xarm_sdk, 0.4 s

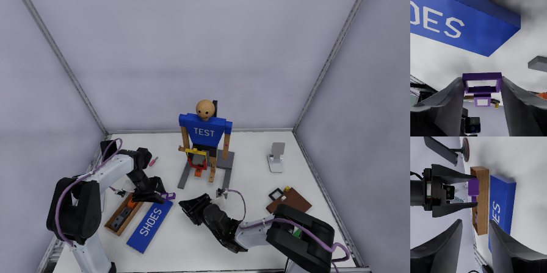R 250 60 101, 75 59 -30, -17 -27 -95, 34. L 301 165 75, -16 -25 -96, 99 -4 -15, 41. Camera -79 -18 836, 69 -1 -72, -2 -100 0
right.set_servo_cartesian([250.4, 60.4, 100.9, -107.8, -5.8, -49.9])
right.set_gripper_position(319)
left.set_servo_cartesian([301.1, 165.2, 75.1, -171.0, 14.5, 90.1])
left.set_gripper_position(387)

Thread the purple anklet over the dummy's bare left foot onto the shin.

right.set_servo_cartesian([259.0, 79.5, 100.3, -106.7, -6.3, -54.6])
right.set_gripper_position(325)
left.set_servo_cartesian([300.1, 166.3, 75.1, -170.4, 14.4, 90.6])
left.set_gripper_position(0)
